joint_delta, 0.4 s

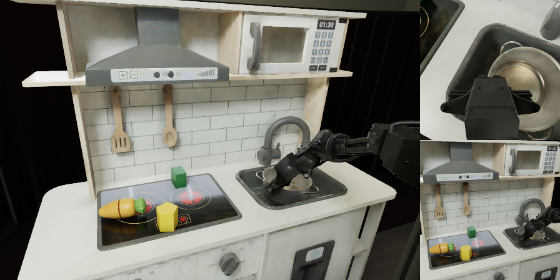R joints -24 0 26 36 43 -68, 334 -75 9, 54 21 -82, 38 -93 1, 9. Camera -107 292 351, 85 -38 -38, -40 -92 3

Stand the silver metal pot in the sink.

R498525518532473466491
